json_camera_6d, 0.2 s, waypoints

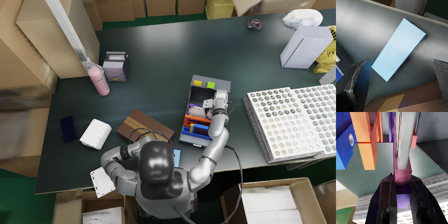R 281 10 1069, 23 47 85, 23 -88 42, 14. L -2 240 1033, 51 56 66, -81 58 13, 70. Camera 1120, -2 -47 -88
{"right": {"position": [0.281, 0.010, 1.069], "rotation": [-0.944, -0.101, 0.314, 0.234, -0.875, 0.423], "gripper": 0.014}, "left": {"position": [-0.002, 0.240, 1.033], "rotation": [0.308, 0.596, -0.742, -0.805, 0.579, 0.131], "gripper": 0.070}}

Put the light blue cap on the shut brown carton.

{"right": {"position": [0.281, 0.010, 1.069], "rotation": [-0.944, -0.101, 0.314, 0.234, -0.875, 0.423], "gripper": 0.000}, "left": {"position": [0.009, 0.240, 1.042], "rotation": [0.247, 0.667, -0.703, -0.870, 0.472, 0.142], "gripper": 0.070}}
